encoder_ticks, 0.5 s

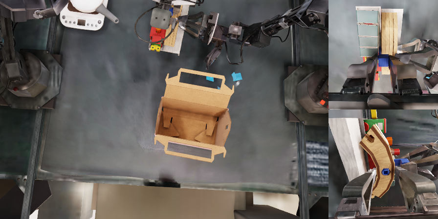R joints -33 28 44 -25 -75 -84, 188 -14 112, 15 99 0, -3 0 100, 34. L joints 24 25 -20 1 83 121, 197 22 158, 1 -2 -100, -14 -99 2, 17. Camera -259 20 928, 20 0 -98, 6 -100 1
1678,2367,2554,1764,1190,1093,34,2320,2332,1819,2055,2996,3421,17

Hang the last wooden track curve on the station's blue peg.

1676,2368,2556,1762,1186,1092,47,2320,2332,1819,2055,2996,3421,0
